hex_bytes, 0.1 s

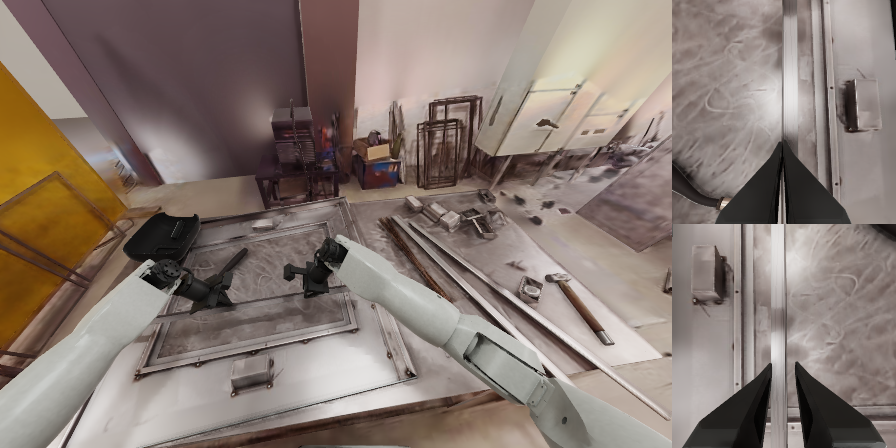R -104 635 365, -46 88 -8, -17 0 99, 28. L -349 636 326, 47 88 7, 17 -1 -99, 2. Base. Camera 750, -1 67 74, 100 1 0

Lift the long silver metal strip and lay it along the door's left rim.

80E7ED7EA81C8007F9AF3800800800800800800FFF800800800
